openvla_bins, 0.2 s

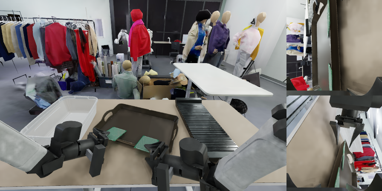R 17 223 512, -89 3 46, -7 -100 -7, 51. L -165 189 576, 66 11 74, -22 97 6, 50. Camera 477, 3 -89 -46

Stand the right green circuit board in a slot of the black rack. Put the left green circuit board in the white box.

128 128 128 129 127 127 134 128 128 128 128 128 128 136
